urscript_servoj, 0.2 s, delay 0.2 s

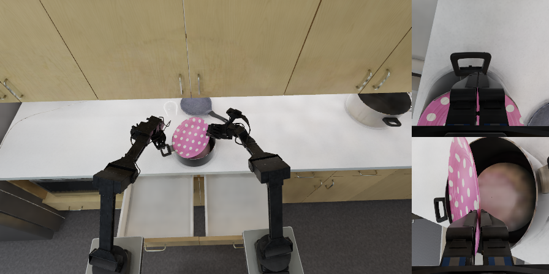R joints 8 37 -4 65 38 -35, 565 -94 184, 44 62 -65, 8 -75 -65, 3. L joints -18 41 -26 12 70 -130, 538 155 183, 12 15 -98, 94 31 17, 0. Camera -86 -48 1179, 54 -3 -84, -7 -100 -1
servoj([0.1423, 0.6396, -0.0754, 1.1360, 0.6548, -0.6137]) # right
rq_move(246) # right
servoj([-0.3089, 0.7118, -0.4599, 0.2100, 1.2185, -2.2703]) # left
rq_move(255) # left

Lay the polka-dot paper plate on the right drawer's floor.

servoj([0.1318, 0.5644, -0.0699, 1.0551, 0.6926, -0.5239]) # right
rq_move(255) # right
servoj([-0.2656, 0.6151, -0.3544, 0.2119, 1.1831, -2.2305]) # left
